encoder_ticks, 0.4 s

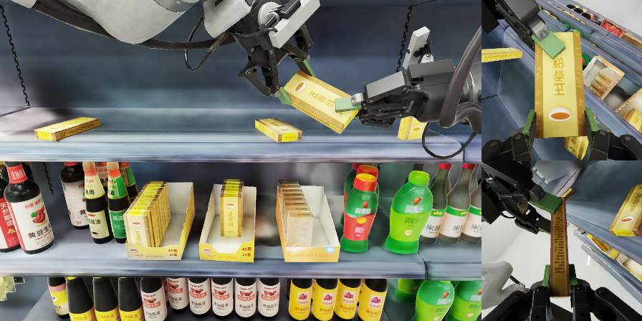R joints 6 -29 -9 -151 82 106 -77, 414 -143 418, 20 96 -17, 70 -26 -66, 19. L joints -62 -14 22 -123 -22 146 128, 462 -70 449, 27 -60 -75, -39 64 -66, 56. Camera -74 27 520, 93 1 -37, 1 -100 0
2118,1722,1941,328,2986,3249,1170,19,1346,1884,2294,644,1801,3708,3499,56

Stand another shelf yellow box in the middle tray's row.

2124,1721,1941,330,2986,3251,1176,61,1345,1886,2296,645,1802,3709,3499,43
